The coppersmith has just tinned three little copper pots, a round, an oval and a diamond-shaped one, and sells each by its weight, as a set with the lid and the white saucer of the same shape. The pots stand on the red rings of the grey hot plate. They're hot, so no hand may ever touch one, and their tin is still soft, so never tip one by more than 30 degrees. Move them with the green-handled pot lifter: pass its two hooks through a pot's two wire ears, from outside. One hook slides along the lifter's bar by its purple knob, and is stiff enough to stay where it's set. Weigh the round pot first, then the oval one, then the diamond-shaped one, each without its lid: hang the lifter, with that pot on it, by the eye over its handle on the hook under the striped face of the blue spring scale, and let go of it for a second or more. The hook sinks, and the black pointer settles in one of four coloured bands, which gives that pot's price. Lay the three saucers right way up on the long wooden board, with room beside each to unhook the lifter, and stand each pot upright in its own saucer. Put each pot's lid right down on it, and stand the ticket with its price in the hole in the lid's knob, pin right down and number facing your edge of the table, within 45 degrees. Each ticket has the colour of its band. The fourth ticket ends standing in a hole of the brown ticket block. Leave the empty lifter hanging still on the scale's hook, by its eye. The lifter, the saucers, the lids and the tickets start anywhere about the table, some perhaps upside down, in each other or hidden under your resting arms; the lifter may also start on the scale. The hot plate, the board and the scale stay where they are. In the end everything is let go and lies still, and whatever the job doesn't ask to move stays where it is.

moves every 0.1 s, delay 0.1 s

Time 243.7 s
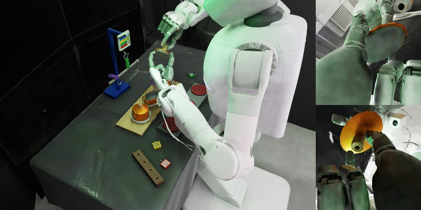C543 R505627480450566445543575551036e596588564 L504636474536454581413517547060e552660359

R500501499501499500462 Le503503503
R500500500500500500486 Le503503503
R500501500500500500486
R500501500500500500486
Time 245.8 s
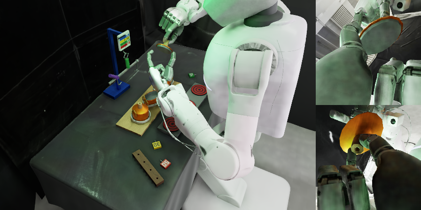C543 R507624483450567445543575551017e600588565 L504636474536454581414517548088e552661359

R501497503
R501497502
R501497502
R501498503 Le504503502
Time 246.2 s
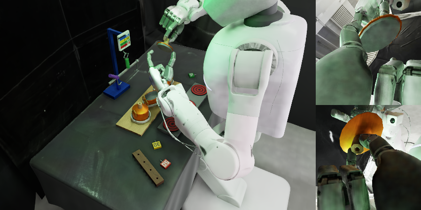C543 R507622485450567445543575551017e601588565 L504636474536454581414517548088e552661359

R501498503 Le505503503
R501497502
R501497502
R502498503
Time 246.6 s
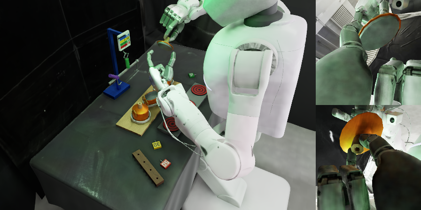C543 R507621486450567445543575551017e602588566 L504636474536454581414517548088e553661360

R502498503
R501498502
R501498502
R501498502
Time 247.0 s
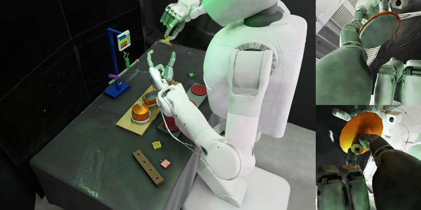C543 R508621487450567445543575551017e603588566 L504636474536454581414517548088e553661360

hold
hold
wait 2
L500503500499499500500e502500500
L499510500496497501500e507501499
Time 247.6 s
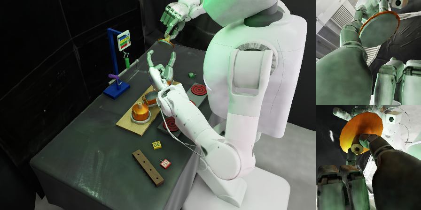C543 R508620487450567445543575551017e604588566 L504637474536454581414517548088e554661360

L498519499491495501500e514501498
L496529496487492500500e521501497
L494538493483490500500e526500496
L492546488480488499500e530498496
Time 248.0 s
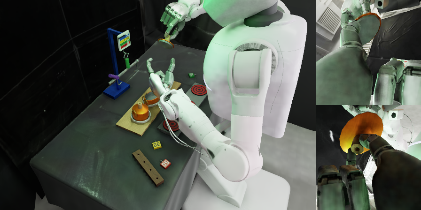C543 R508620487450567445543575551017e604588566 L503647473529469591409522536088e561661359

L490553479477485499500e535495495
L489558470474483498500e538492495
L489561460472482497500e540489495
L491562449470481497500e540486496
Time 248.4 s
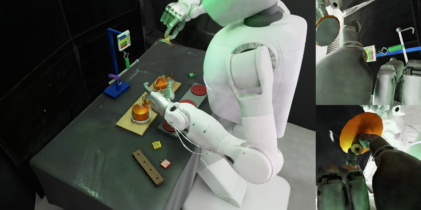C543 R508620487450567445543575551017e604588566 L498670462506506600405531504088e576659356

L494559438469481497500e540482496
L498553430469481497500e538479496
L501545425470481498500e535477497
L506537424472483498500e532476498
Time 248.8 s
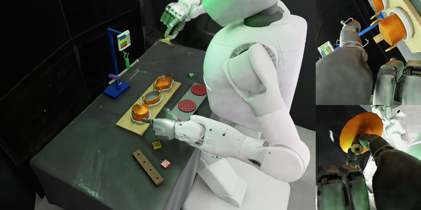C543 R508620487450567445543575551017e604588566 L495695434479551583411525462088e592651354

L509527427474485498500e528477499
L511518434477487499500e524478500
L511510445481489499500e518481500
L508505459486492499500e513486500
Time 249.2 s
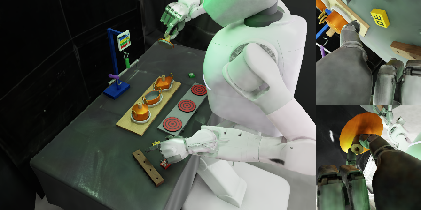C543 R508620487450567445543575551017e604588566 L499705403465578552422506438088e603642354

L505502477493496500500e507492500
L502500492e503497500
hold
hold
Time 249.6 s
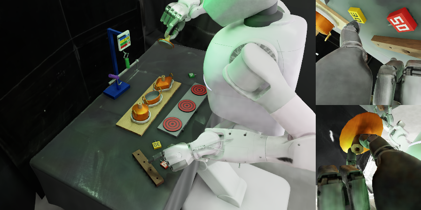C543 R508620487450567445543575551017e604588566 L501706394462582542426500433088e607638354

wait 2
R498505500502500499490e497500499
R493519500506501495490e489501498
R486538500511502491490e479504496
R481553501516503488490e470508494
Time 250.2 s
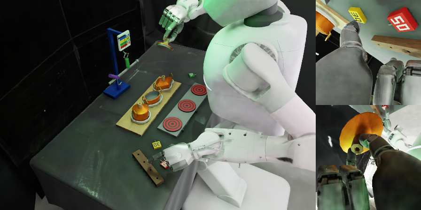C543 R506626487453573450547568555017e600588565 L500705394462582542426500433088e607638354

R480564501520504487490e464512491
R479570501522505487490e460516488
R480570501523505487490e459521485
R483567500522505489490e461524482
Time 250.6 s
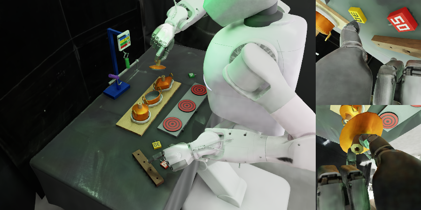C543 R497654489467592479563538568017e585594561 L500705394462582542426500433088e607638354

R485561498521506492490e465526481
R488552497519505494490e470526480
R491541496515504495490e476524482
R493529497511504497490e483519485
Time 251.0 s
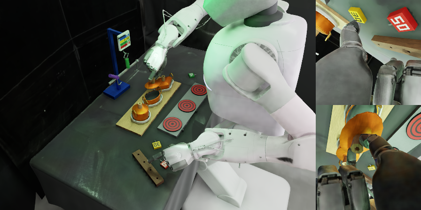C543 R490679489479597510571508569017e571604554 L500705394462582542426500433088e607638354

R496516497506502499490e490511491
R499506499e496504496
hold
hold
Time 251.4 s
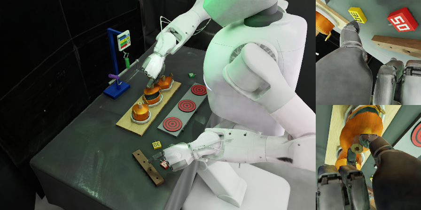C543 R489685488481597518573502568017e567609551 L500705394462582542426500433088e607638354

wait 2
R499501500
R499503500
R500504501
R500504501500501500490
R499503501
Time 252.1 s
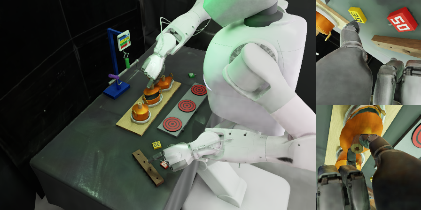C543 R489686489481596518574502568017e567609551 L500705394462582542426500433088e607638354

R499503500
R500504500
R500504500
R500503500
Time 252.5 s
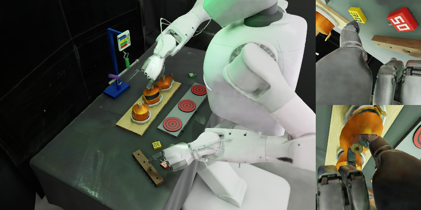C543 R489687489481596518574502567017e567610550 L500705394462582542426500433088e607638354

R500503500
R500503500
R500503500
R500504500
